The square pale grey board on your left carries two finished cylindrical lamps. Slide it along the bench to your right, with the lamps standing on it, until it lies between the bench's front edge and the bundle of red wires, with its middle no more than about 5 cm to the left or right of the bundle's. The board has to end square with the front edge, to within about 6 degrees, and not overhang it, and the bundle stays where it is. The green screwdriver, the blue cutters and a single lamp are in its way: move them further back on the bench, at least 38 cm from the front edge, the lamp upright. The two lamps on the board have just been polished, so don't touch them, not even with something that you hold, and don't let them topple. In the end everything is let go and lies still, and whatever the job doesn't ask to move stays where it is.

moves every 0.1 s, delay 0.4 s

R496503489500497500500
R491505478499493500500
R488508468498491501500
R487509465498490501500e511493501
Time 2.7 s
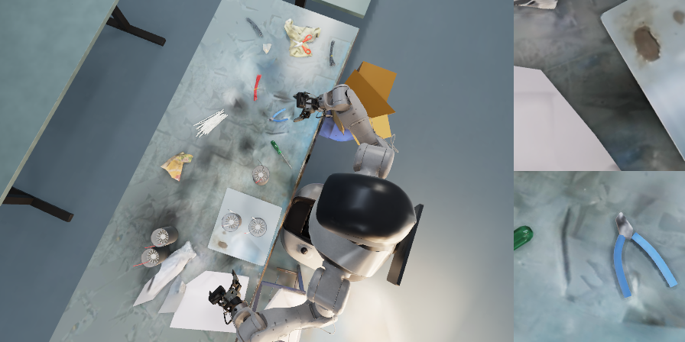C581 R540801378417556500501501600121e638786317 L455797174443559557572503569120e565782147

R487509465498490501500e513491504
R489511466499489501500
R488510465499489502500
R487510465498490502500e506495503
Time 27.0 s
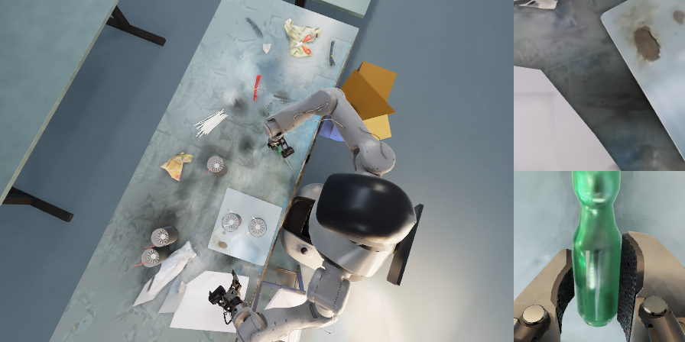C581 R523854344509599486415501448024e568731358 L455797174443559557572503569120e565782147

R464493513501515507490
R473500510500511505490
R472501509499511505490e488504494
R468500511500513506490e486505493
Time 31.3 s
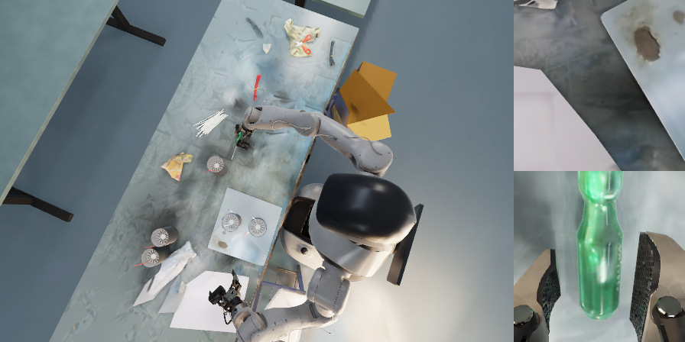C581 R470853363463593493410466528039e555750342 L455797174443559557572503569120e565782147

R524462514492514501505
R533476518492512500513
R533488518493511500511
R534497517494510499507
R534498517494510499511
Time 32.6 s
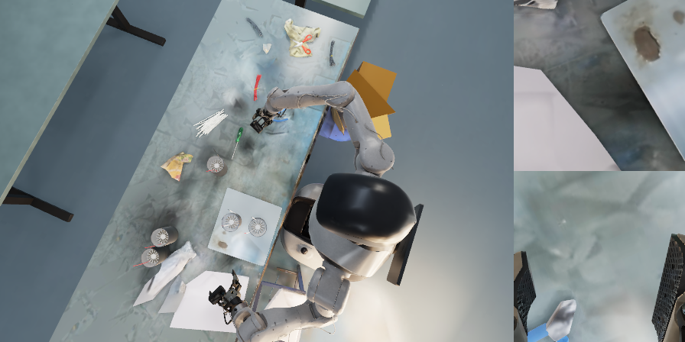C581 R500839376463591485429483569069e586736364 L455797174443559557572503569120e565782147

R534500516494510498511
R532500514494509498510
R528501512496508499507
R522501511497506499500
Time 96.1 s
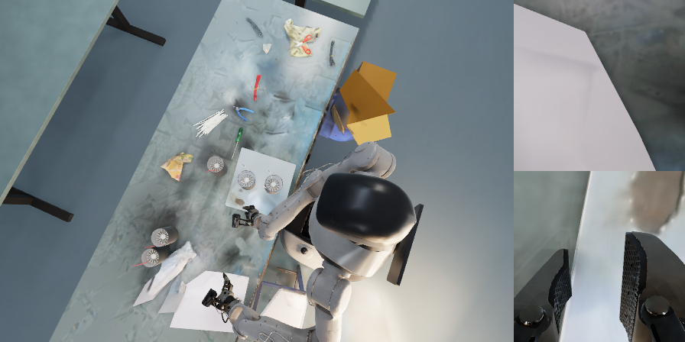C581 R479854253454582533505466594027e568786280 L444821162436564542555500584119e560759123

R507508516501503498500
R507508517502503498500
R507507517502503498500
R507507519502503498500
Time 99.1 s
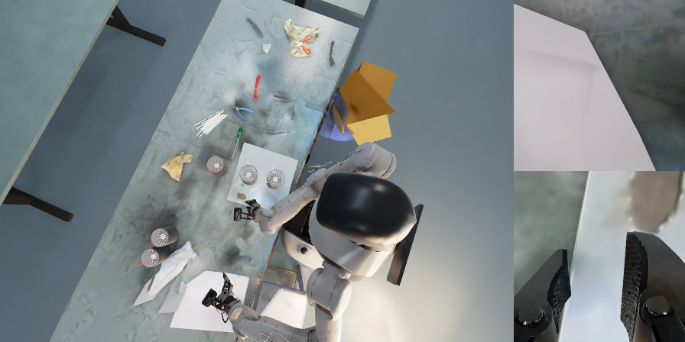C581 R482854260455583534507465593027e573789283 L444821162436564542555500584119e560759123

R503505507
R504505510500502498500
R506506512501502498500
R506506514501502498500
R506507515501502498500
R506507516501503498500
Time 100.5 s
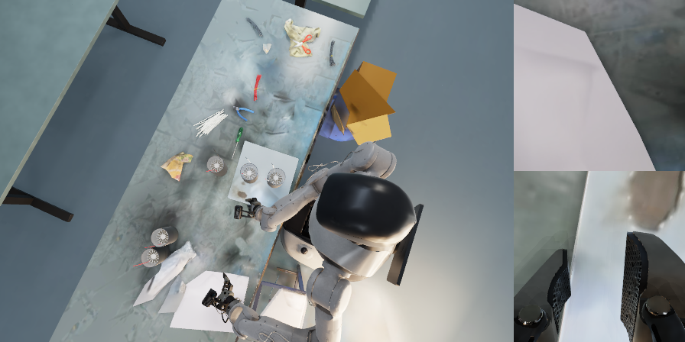C581 R483854263456583534507466594028e575791283 L444821162436564542555500584119e560759123

R500502499
R500503497
R502504502501500499500
R504504508
R505505512501501498500
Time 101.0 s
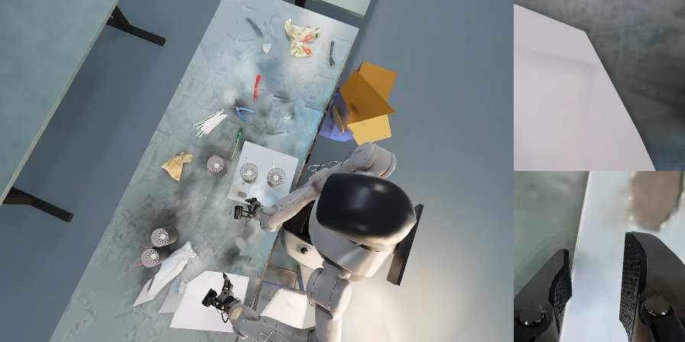C581 R483854262455583533507466594026e576791283 L444821162436564542555500584119e560759123

R506505514502502498500
R507506515502502498500
R506507516503502498500
R506507517503502498500
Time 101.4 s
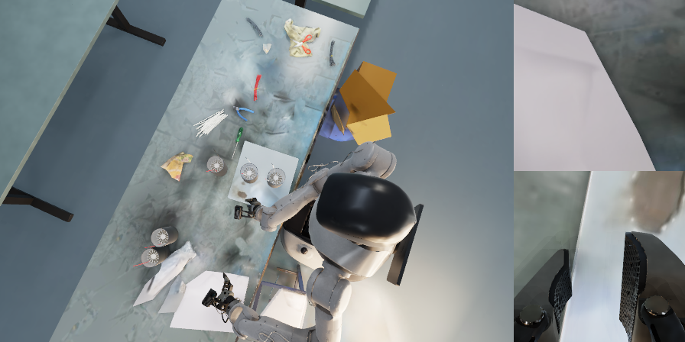C581 R483854263455583533507466594027e576791283 L444821162436564542555500584119e560759123

R506507518503502498500
R507507519502502498500
R500500500500500500500
R500500500
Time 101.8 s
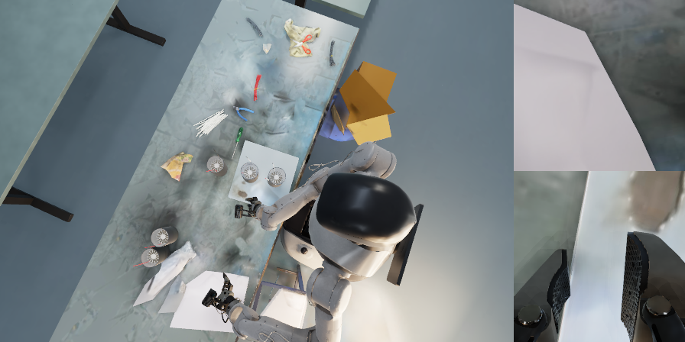C581 R483854264455583533507466594028e576791284 L444821162436564542555500584119e560759123

hold
hold
hold
R501502503
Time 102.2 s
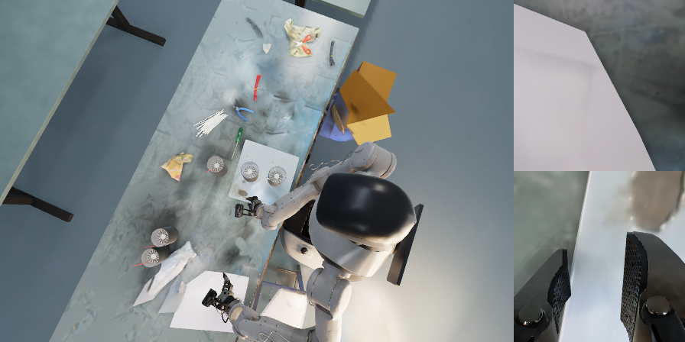C581 R484854265455583533507466594027e577791285 L444821162436564542555500584119e560759123

R502503506501501499500
R503503509
R504504511
R505504513502502498500
R505505514502503498500
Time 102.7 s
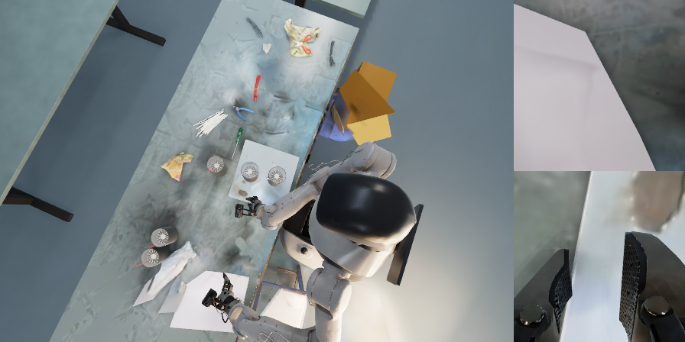C581 R484854265455583533507466594026e577792285 L444821162436564542555500584119e560759123

R505505516502503498500
R505505517502502499500
R506505518502502499500e508503502
R506505517502502499500e508503501
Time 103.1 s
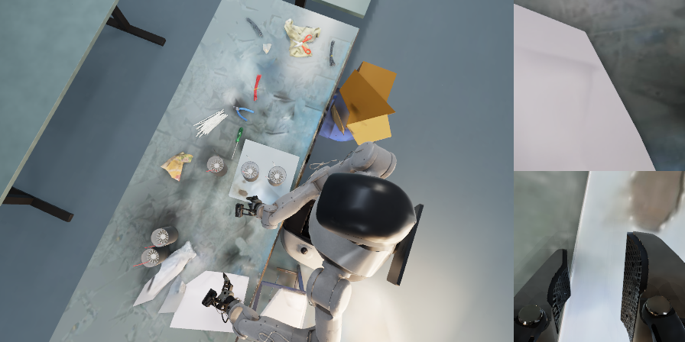C581 R484854265455583533507466594028e577792286 L444821162436564542555500584119e560759123

R506505517501503499500
R505505516501503498500
R505505517502503498500
R505505517502502499500
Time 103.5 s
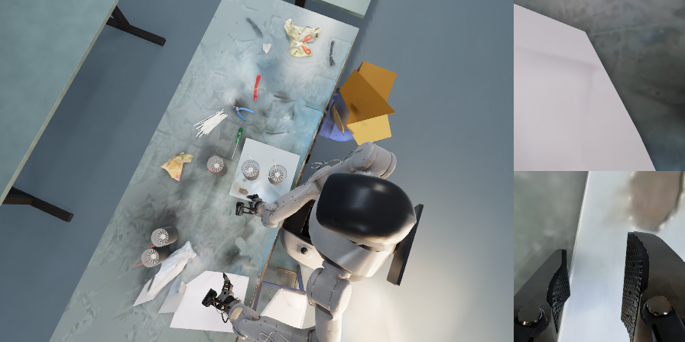C581 R485854268456583534507466594028e579792286 L444821162436564542555500584119e560759123

R504505519502502499500
R504505519502502499500
R505505519502503498500
R505505520502503498500e506502501
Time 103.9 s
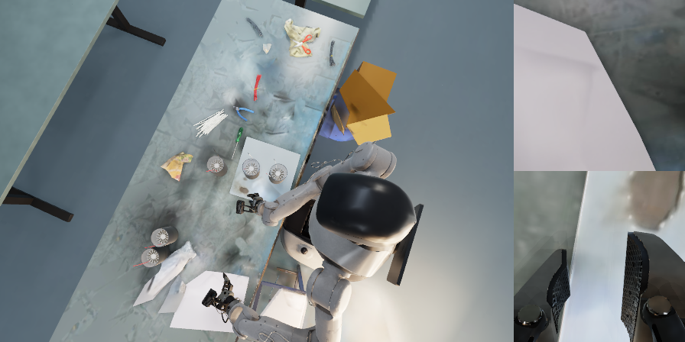C581 R486854269456583534508466594028e580793287 L444821162436564542555500584119e560759123

R505505519502502499500e506502501
R505506518502502499500
R505505517502502499500
R505505519502502498500
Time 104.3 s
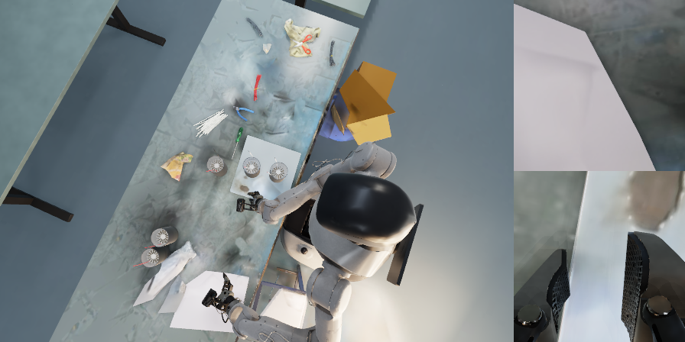C581 R486854272456583534508466594029e581793288 L444821162436564542555500584119e560759123

R505505519502503498500
R505505519502503499500
R505505520502504499500
R505505520502504498500e505502500
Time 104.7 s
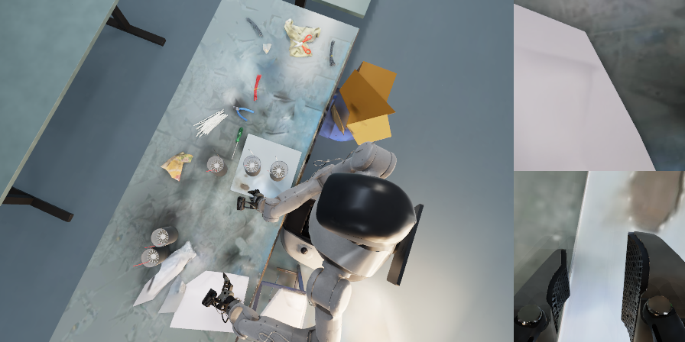C581 R486854274456583534508466594029e583794288 L444821162436564542555500584119e560759123

R506505520503503498507e506502498
R506505518502503499500
R506505516502503499500
R506505518502504498500
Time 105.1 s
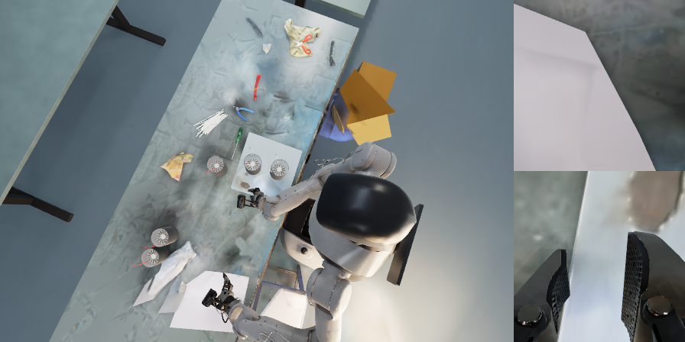C581 R487854277456583535509466594029e583794289 L444821162436564542555500584119e560759123

R506505516502503498500
R505505515502503498500
R505505514502502499500
R505505513502502499500
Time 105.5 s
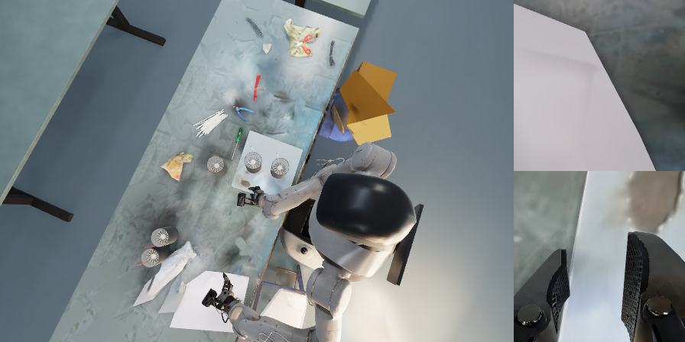C581 R487854279457583535511466593029e585795289 L444821162436564542555500584119e560759123

R504505513502502498500
R504505512502502498500
R504505512502502498500
R504505512502503498500
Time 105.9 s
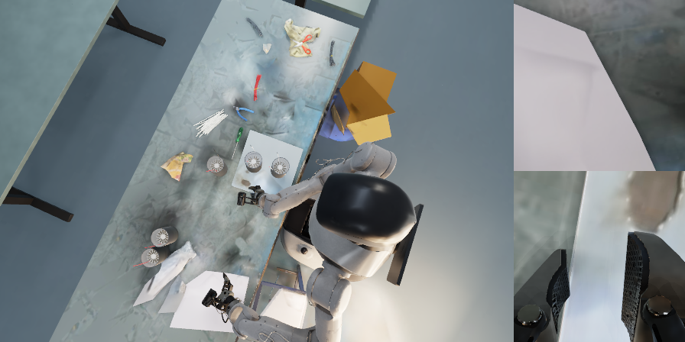C581 R488854280457583536511466593029e585795289 L444821162436564542555500584119e560759123

R504504514502503499500
R504503516502502499500
R505503518502503499500
R505503519502503499500
R505503518502503499500
R505503519502503499500e506501497
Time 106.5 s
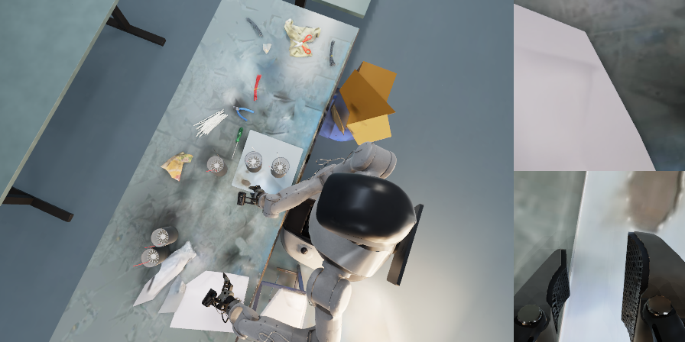C581 R488854280457583536511466593029e585795289 L444821162436564542555500584119e560759123

R505504519502504499500e506501495
R505504518502505499500
R505503516502504499500
R506503519502504499500
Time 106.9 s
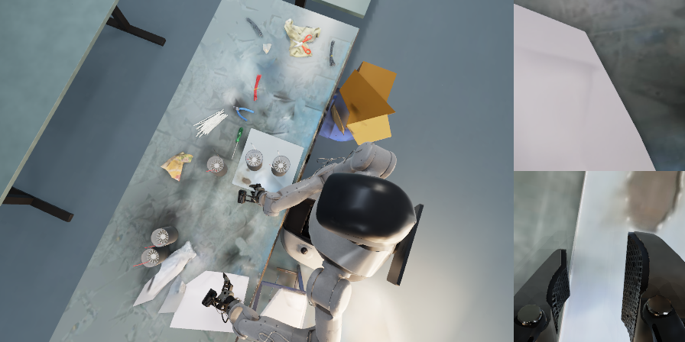C581 R488854283458583537512465593029e586795290 L444821162436564542555500584119e560759123

R506503520502503499500
R500500500500500500500
R500500500
hold
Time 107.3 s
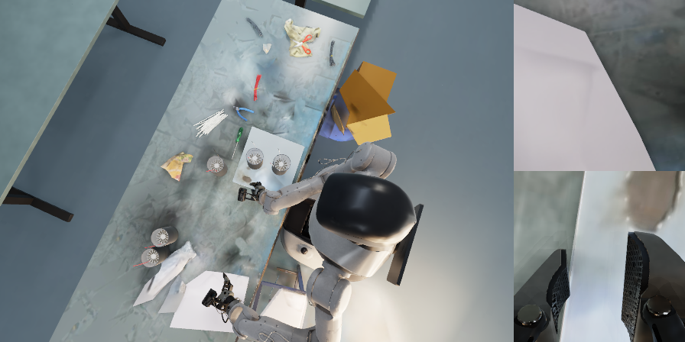C581 R489854285458583538514465593029e587795289 L444821162436564542555500584119e560759123

hold
hold
R501499496
R502499492
